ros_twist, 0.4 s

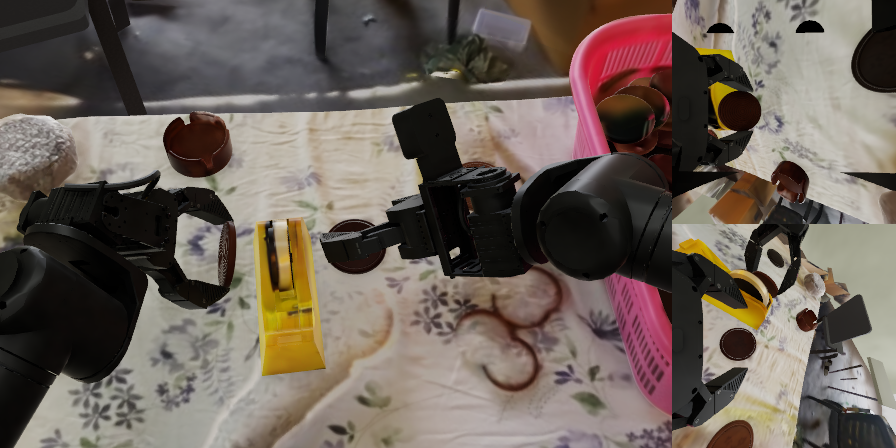R 602 22 52, 44 51 -74, 53 -81 -25, 108. L 576 184 46, 25 -46 -85, 95 -8 31, 79. Camera 153 72 775, 53 -3 -85, -6 -100 0

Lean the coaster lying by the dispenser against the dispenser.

right_twist: {linear: {x: 0.000, y: 0.007, z: -0.015}, angular: {x: -0.11, y: -0.19, z: 0.32}}
right_gripper: {position: 0.108}
left_twist: {linear: {x: 0.003, y: -0.006, z: 0.001}, angular: {x: -0.04, y: 0.01, z: 0.04}}
left_gripper: {position: 0.064}
